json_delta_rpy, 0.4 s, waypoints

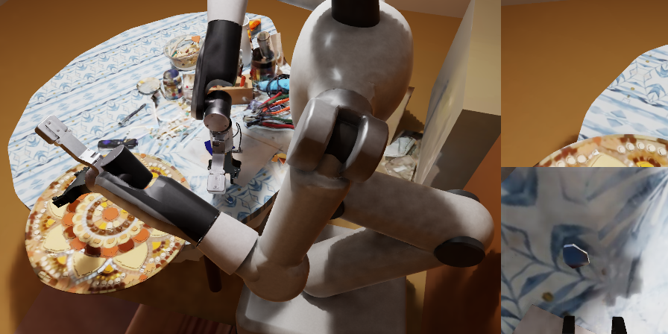R 261 4 41, -1 0 -100, 98 19 -1, 27. L 563 227 184, 79 -11 -60, -14 -99 -1, 69. Camera 15 655 924, 17 -62 -77, -97 -26 0

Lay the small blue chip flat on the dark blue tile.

{"right": {"position": {"x": -15.3, "y": 26.5, "z": -1.8}, "rotation": {"roll": 0.1, "pitch": -0.3, "yaw": 13.9}, "grip": 0.40}}
